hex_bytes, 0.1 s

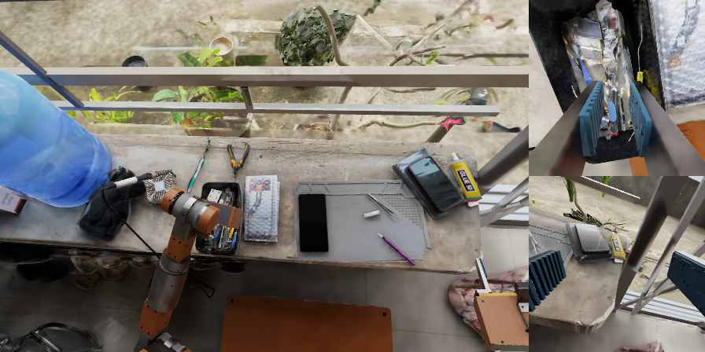R 439 727 54, 8 35 93, 96 -27 2, 88. L -200 788 192, 3 99 15, 96 1 -27, 20. Camera 870, -9 93 35, 100 10 0

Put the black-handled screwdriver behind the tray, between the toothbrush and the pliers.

8008008008008008000008097FC7FE7FF8027F8C79
